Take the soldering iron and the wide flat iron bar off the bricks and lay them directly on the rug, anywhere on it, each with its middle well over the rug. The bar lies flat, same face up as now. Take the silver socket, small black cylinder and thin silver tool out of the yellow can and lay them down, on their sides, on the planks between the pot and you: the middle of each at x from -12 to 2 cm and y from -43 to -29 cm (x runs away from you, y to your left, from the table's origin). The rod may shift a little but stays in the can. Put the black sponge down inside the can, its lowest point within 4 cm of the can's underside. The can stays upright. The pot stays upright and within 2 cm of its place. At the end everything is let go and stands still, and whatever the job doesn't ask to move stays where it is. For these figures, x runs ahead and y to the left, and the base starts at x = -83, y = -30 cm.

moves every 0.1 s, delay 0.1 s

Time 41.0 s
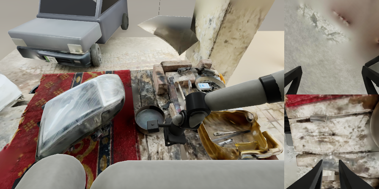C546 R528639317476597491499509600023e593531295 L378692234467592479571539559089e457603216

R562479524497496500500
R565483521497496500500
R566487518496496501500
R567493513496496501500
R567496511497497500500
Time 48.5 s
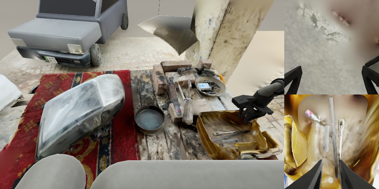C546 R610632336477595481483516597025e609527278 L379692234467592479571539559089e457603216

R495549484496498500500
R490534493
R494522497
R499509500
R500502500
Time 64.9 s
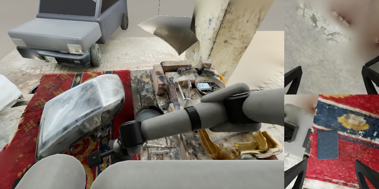C546 R475647297476597491461499592072e561564303 L378692234467592479571539559089e457603216

R501504497
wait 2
R499498499
hold
R498509496
R496520493
R497525492
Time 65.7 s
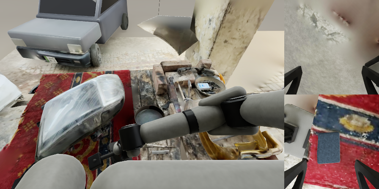C546 R475651296477597490461500592072e560567302 L378692234467592479571539559089e457603216

R498523494
R496516499
R497512500
R498509500
R499509500
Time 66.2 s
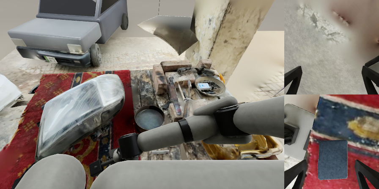C546 R474660294477597488461502592072e557572299 L378692234467592479571539559089e457603216

R499505501501500501495
R500502501501500501495
R500500501501500500492
R501500501501500500492
R501501501501500500492
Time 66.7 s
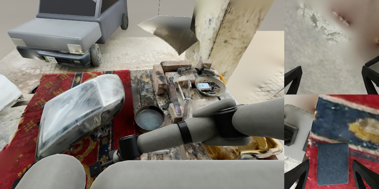C546 R473662294477597488460501592063e557573299 L378692234467592479571539559089e457603216

R501501502501500500492
R501500501500500500492
R501500501500500500492
R500500501500500500492
R500500500500500500492
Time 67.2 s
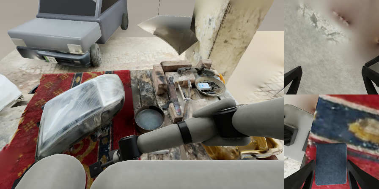C546 R473662294476597489460501592047e557573299 L378692234467592479571539559089e457603216

R501500500500500500492
R501499500500500500492
R501500500500500499492
R502501500500500499492
R502501500500500499492
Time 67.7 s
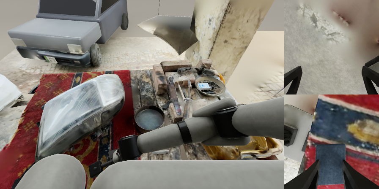C546 R473662294476596489460500592032e557573299 L378692234467592479571539559089e457603216

R503501500500500499492
R502501500500500499492
R502501500500500499492
R502501500500500499492
R502501500500500499493
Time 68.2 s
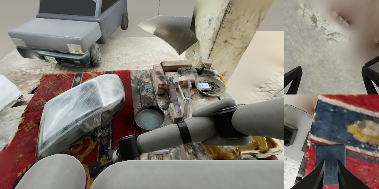C546 R472662294476596489460500592016e557573299 L378692234467592479571539559089e457603216

R502501500500500499494
R502501500500500499495
R502501500500500500495
R502501500500500500495
R503501500
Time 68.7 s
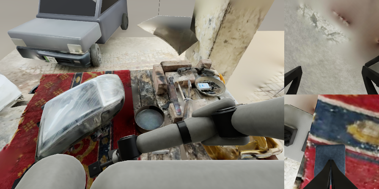C546 R472662294476597489460500591000e556573299 L378692234467592479571539559089e457603216

R503501500
R502500500
R502500500499501499506
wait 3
R501497501500501499540
R502494501501501499540
R501496500500501500540
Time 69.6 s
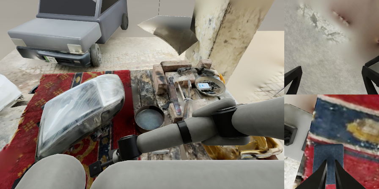C546 R473661294477597490460500592022e557572299 L378692234467592479571539559089e457603216

R498497499499500501533
R495496499500499501520
R495496498500499501508
R494496498
R494496498
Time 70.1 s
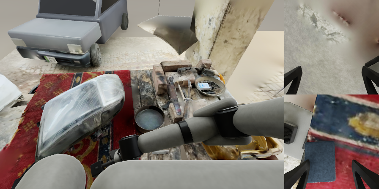C546 R475662294478597490461501592063e557572299 L378692234467592479571539559089e457603216

R495496498
R496497499
R497498499
R498498500
R499498500
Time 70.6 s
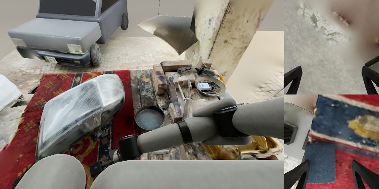C546 R474661294478597490461501592064e557572299 L378692234467592479571539559089e457603216

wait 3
R502500498
R504499496499501500500
R505499495
R506500497
R507501497500501500500
R507501496
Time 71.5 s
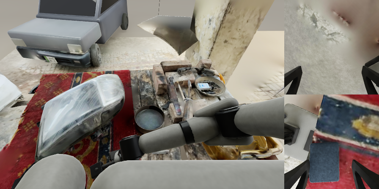C546 R475661292477597489461502592064e558572299 L378692234467592479571539559089e457603216

R505503497
R503505498499500500500
R502506499
R502506500
R502506499
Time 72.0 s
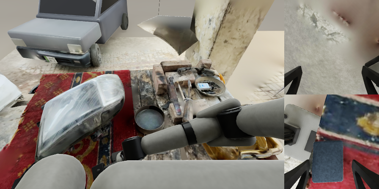C546 R476662292477596488461502592064e560573298 L378692234467592479571539559089e457603216

R501505499
R501504499
R500500500
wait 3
R501501500500500500495
R500500500500500500495
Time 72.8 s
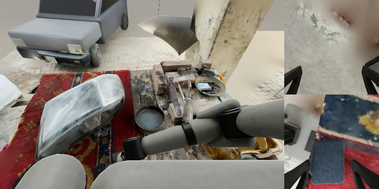C546 R477663292477596488461502592063e560573298 L378692234467592479571539559089e457603216

R500500499500500500492
R501500499499500500492
R500500499499500500492
R500500499500500500492
R500500500500500500492
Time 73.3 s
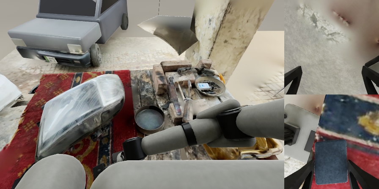C546 R476663292476596488461502592049e560573298 L378692234467592479571539559089e457603216

R500500500500500500492
R500500500500500500492
R501500500500500500492
R501500500500500500495
R500500500500500500495
